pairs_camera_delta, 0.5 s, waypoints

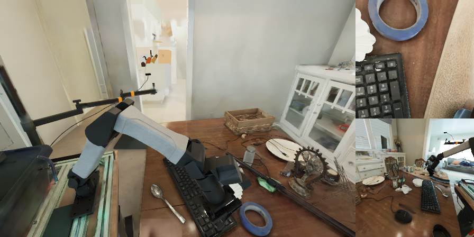R 119 325 462, 47 81 35, 26 26 -93, 48. Camera 609, -1 -89 -45

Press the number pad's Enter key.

position x=-28 y=-24 z=-22 rotation rx=-0.6 ry=-0.3 rz=+0.8 grip=+26
